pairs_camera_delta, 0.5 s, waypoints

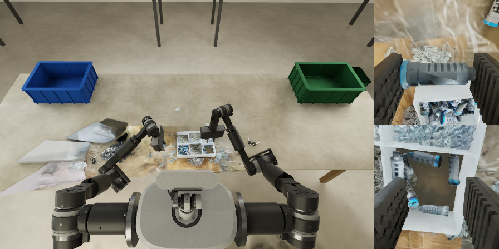R 152 104 1362, -2 57 82, 99 -12 10, 34. L -154 139 1337, 21 56 80, 8 -83 56, 39. Camera 1275, 1 -57 -82

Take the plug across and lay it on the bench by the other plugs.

R: position x=+2 y=+18 z=+23 rotation rx=-0.3 ry=+0.4 rz=-0.3 grip=+1 | L: position x=-57 y=+44 z=+44 rotation rx=+0.4 ry=-7.0 rz=+11.1 grip=-11
